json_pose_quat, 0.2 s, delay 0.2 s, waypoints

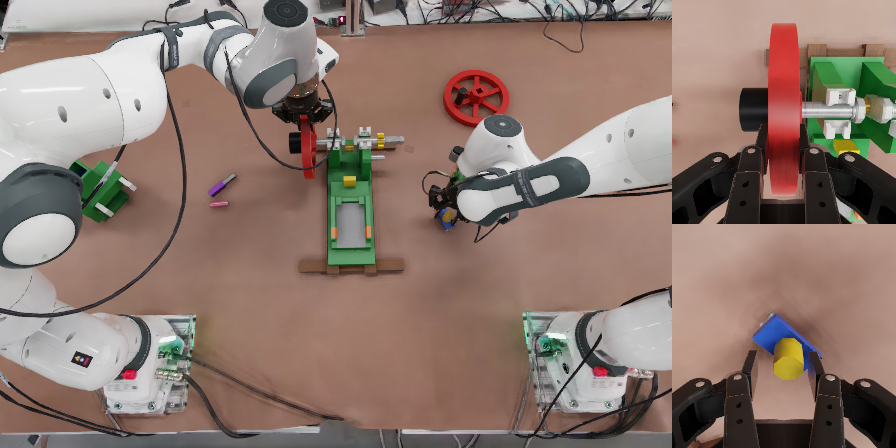R 313 -235 39, -18 10 -98, -45 -90 -1, 42. L 493 119 211, 6 0 -100, 0 -100 0, 23. Camera -47 30 1042, 33 2 -94, -1 -100 -3
{"right": {"position": [0.313, -0.235, 0.039], "rotation": [0.029, -0.968, 0.227, 0.100], "gripper": 0.042}, "left": {"position": [0.493, 0.119, 0.211], "rotation": [0.002, -1.000, -0.001, -0.028], "gripper": 0.023}}

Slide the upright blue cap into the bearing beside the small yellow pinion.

{"right": {"position": [0.310, -0.238, 0.035], "rotation": [0.023, -0.970, 0.226, 0.093]}, "left": {"position": [0.492, 0.119, 0.212], "rotation": [-0.002, -1.000, -0.003, -0.024], "gripper": 0.000}}
